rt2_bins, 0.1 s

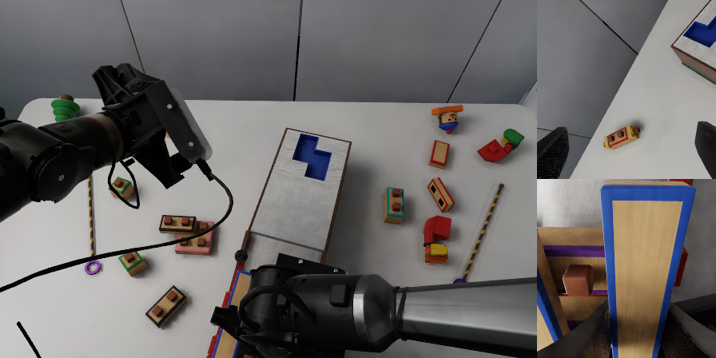R 97 -5 94, 10 -2 -99, -28 -96 -1, 31. L 354 146 270, 78 -32 -54, -61 -55 -57, 93. Camera -35 5 665, 58 1 -81, 1 -100 0

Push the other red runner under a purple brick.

0 128 128 128 128 128 128 206 128 128 128 128 128 128 0
